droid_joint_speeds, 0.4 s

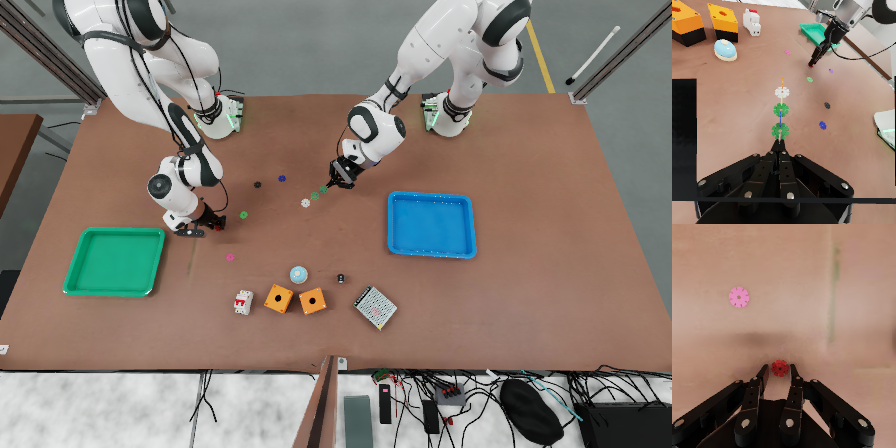R joints 9 19 -2 -138 6 157 3, 490 -461 22, 0 0 -100, -1 -100 0, 38. L joints -42 23 -19 -122 -111 174 94, 352 -7 110, 15 -64 -76, -69 -61 38, 2. Camera 848 29 1043, -34 -1 -94, 0 100 -1

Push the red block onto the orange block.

[0.00, 0.00, -0.01, 0.00, 0.02, 0.00, 0.06, 0.58, 0.00, 0.00, 0.00, 0.00, -0.01, 0.00, 0.01, 1.00]
